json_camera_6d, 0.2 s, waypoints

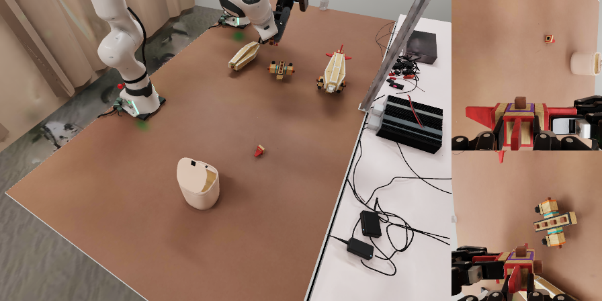R 197 -515 1094, 35 -5 94, -33 93 17, 19. L 230 -544 1131, -31 95 11, -35 -1 -94, 31. Camera 848, -3 -62 -78
{"right": {"position": [0.197, -0.515, 1.094], "rotation": [0.877, 0.366, -0.311, -0.328, 0.929, 0.169], "gripper": 0.019}, "left": {"position": [0.230, -0.544, 1.131], "rotation": [0.886, 0.325, -0.331, -0.348, -0.007, -0.937], "gripper": 0.031}}

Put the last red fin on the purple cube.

{"right": {"position": [0.187, -0.509, 1.059], "rotation": [0.872, 0.369, -0.321, -0.330, 0.928, 0.170], "gripper": 0.020}, "left": {"position": [0.225, -0.542, 1.133], "rotation": [0.879, 0.343, -0.333, -0.352, -0.004, -0.936], "gripper": 0.000}}
